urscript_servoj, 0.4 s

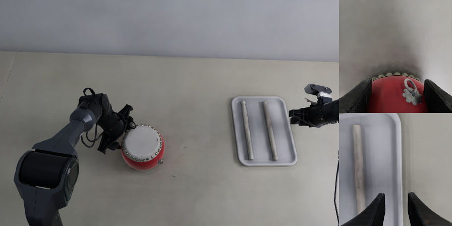R joints -17 125 -89 25 55 -31, 452 -367 63, 23 30 -93, 4 -96 -29, 25. L joints -8 115 -73 -17 52 -59, 371 208 59, 3 -22 -98, 88 -45 12, 57. Camera -10 57 944, 47 1 -88, 4 -100 1
servoj([-0.2942, 2.1756, -1.5581, 0.4446, 0.9610, -0.5461]) # right
rq_move(188) # right
servoj([-0.1319, 2.0145, -1.2773, -0.2949, 0.9068, -1.0363]) # left
rq_move(103) # left

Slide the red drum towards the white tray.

servoj([-0.3264, 1.9639, -1.1851, -0.3305, 0.8489, -1.2036]) # left
rq_move(101) # left
